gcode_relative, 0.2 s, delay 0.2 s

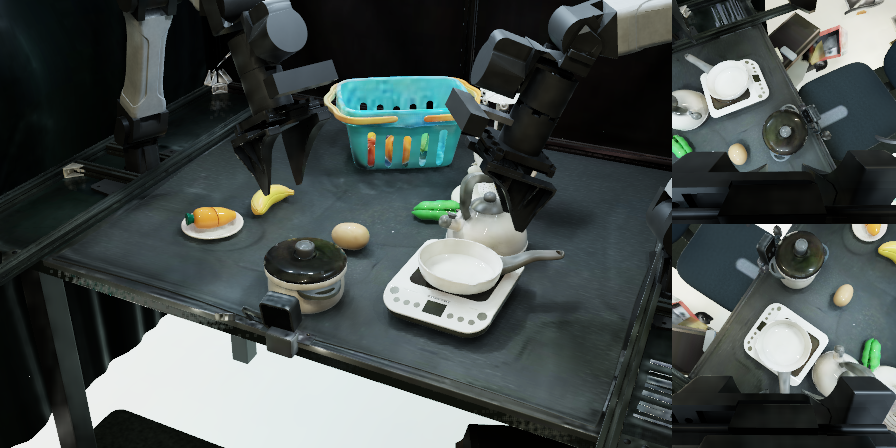R -110 -247 131, -20 31 -93, 85 52 -1, 50. L -201 60 157, -24 -47 -85, -90 44 1, 51. Camera -1070 -435 656, 79 37 -49, 42 -91 -1

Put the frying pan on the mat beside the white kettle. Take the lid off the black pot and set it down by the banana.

T1 G91 G1 X-0.4 Y0.5 Z1.0 A0.0 B0.4 C0.1 S49.6
T2 G91 G1 X0.7 Y-0.1 Z0.2 A-0.2 B0.0 C0.1 S50.7
